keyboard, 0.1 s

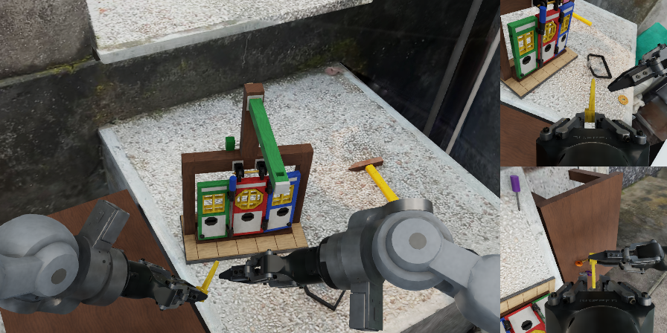R 15 682 463, -74 62 25, -67 -68 -30, 19. L -30 721 459, 63 70 33, 67 -29 -68, 15. Camera 869, 5 69 72, 100 -7 0

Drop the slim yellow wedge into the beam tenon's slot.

R> a1 f1 L> x15
